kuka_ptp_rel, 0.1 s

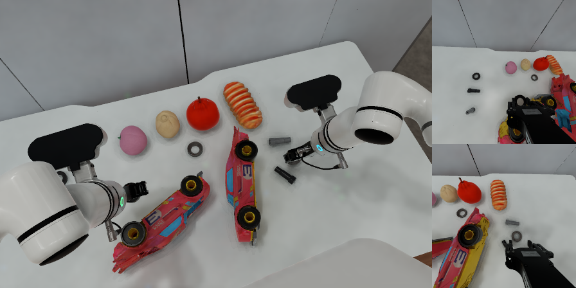R joints 40 83 -134 -91 48 71 51, 376 -224 58, 26 0 -97, 1 -100 0, 51. L joints -42 -85 129 110 -44 -79 -74, 366 150 137, 39 -9 -92, -2 -100 9, 37. Camera 122 48 748, 43 -12 -89, -28 -96 0

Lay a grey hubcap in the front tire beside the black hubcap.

R: PTP_REL {A1 -0.03, A2 -0.10, A3 0.15, A4 -0.13, A5 0.11, A6 0.00, A7 0.03}
R: GRIP(50.3)
L: PTP_REL {A1 -1.23, A2 -1.71, A3 1.07, A4 0.42, A5 1.72, A6 -0.34, A7 -0.45}
L: GRIP(0.0)
